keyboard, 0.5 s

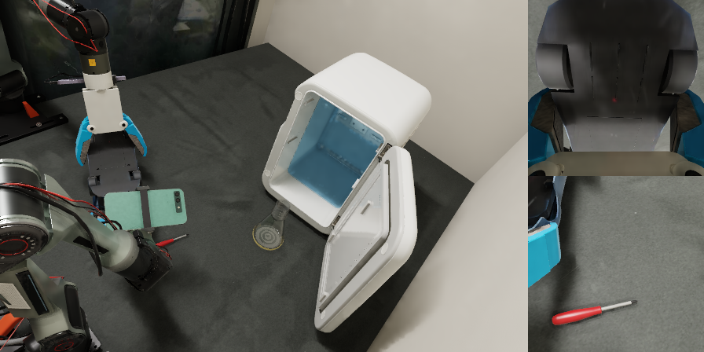R -141 741 525, -30 64 70, 92 0 39, 105. L -198 696 666, 21 95 -24, 91 -10 40, 129. Camera 786, 19 69 70, 96 -27 0

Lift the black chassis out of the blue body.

R> d1 r1 z39 L> r10 w1 k2 q4 l4 x39
